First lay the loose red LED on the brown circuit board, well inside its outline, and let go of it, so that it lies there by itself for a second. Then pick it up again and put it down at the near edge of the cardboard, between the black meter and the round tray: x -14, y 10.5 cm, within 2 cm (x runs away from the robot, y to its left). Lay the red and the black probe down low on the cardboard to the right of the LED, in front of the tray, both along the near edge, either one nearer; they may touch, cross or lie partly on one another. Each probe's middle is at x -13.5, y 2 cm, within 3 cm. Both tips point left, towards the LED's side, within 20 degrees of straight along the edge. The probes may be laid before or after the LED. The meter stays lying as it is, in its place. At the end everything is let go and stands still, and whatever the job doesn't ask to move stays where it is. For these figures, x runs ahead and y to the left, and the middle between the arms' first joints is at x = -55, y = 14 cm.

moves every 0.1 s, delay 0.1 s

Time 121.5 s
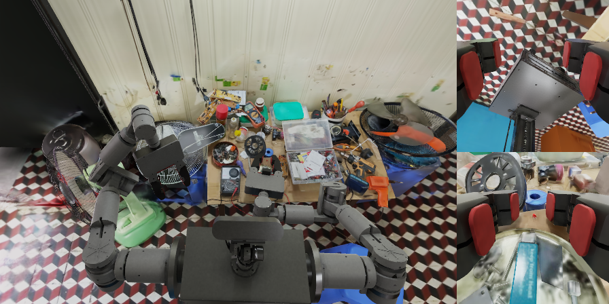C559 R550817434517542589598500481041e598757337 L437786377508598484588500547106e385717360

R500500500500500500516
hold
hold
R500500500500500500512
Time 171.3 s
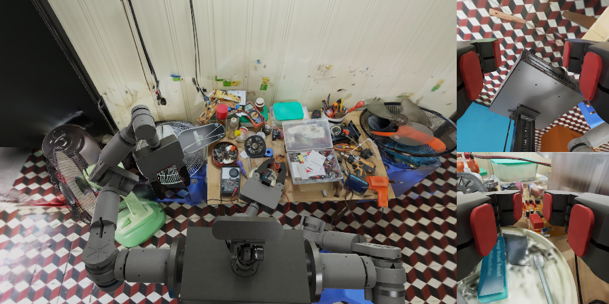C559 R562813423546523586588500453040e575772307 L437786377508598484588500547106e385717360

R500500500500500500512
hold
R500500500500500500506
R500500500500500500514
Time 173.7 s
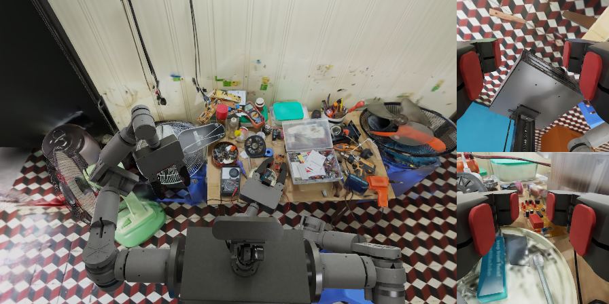C559 R562813423546523586588500453044e575772307 L437786377508598484588500547106e385717360

R500500500500500500512
R500500500500500500509
hold
R500500500500500500508
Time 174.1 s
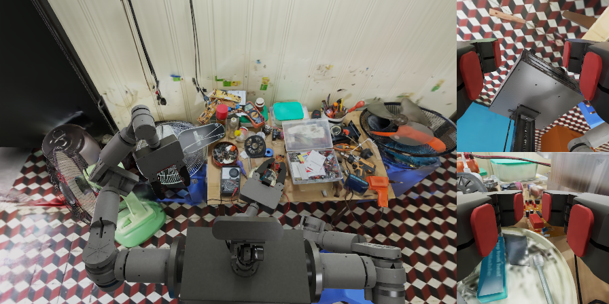C559 R562813423546523586588500453041e575772307 L437786377508598484588500547106e385717360

R500500500500500500511
hold
R500500500500500500508
R500500500500500500515
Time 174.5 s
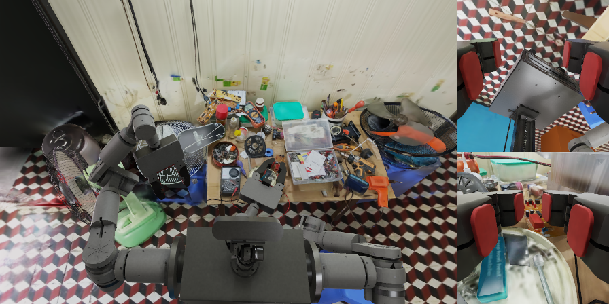C559 R562813423546523586588500453038e575772307 L437786377508598484588500547106e385717360

hold
R500500500500500500507
R500500500500500500511
hold
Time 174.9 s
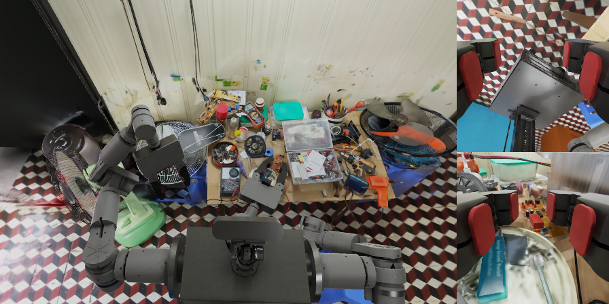C559 R562813423546523586588500453049e575772307 L437786377508598484588500547106e385717360

R500500500500500500507
R500500500500500500513
hold
hold
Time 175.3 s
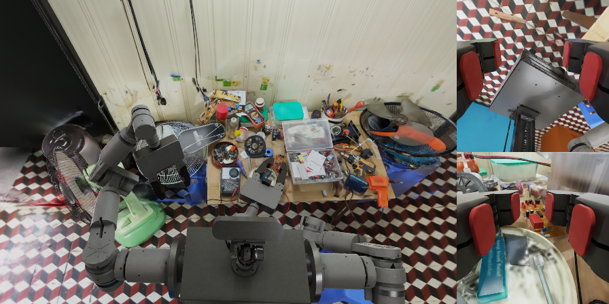C559 R562813423546523586588500453038e575772307 L437786377508598484588500547106e385717360

R500500500500500500516
hold
hold
R500500500500500500520
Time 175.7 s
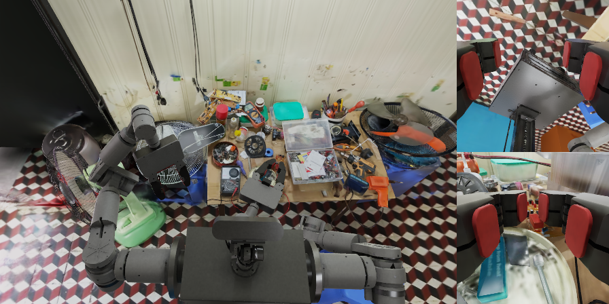C559 R562813423546523586588500453041e575772307 L437786377508598484588500547106e385717360

hold
R500500500500500500506
R500500500500500500516
hold
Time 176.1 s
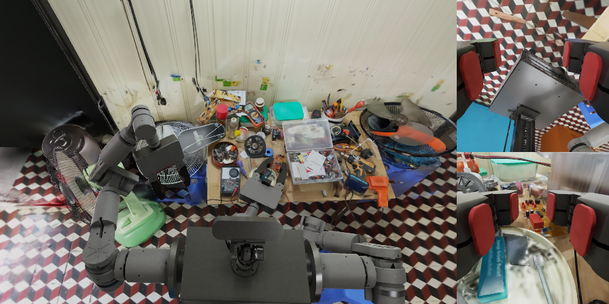C559 R562813423546523586588500453052e575772307 L437786377508598484588500547106e385717360

hold
R500500500500500500510
hold
hold
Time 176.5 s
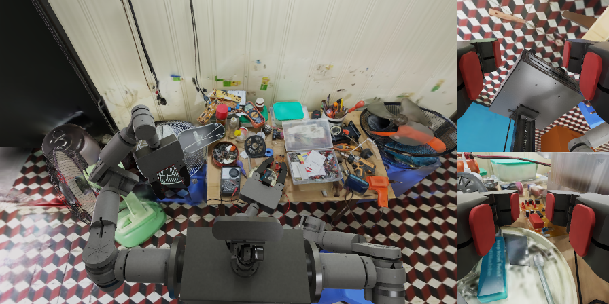C559 R562813423546523586588500453042e575772307 L437786377508598484588500547106e385717360

R500500500500500500512
hold
hold
R500500500500500500514
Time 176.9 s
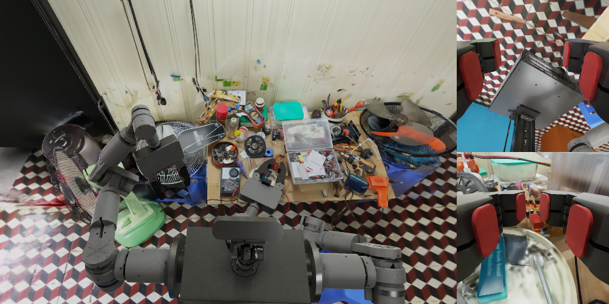C559 R562813423546523586588500453042e575772307 L437786377508598484588500547106e385717360

hold
hold
R500500500500500500514
hold
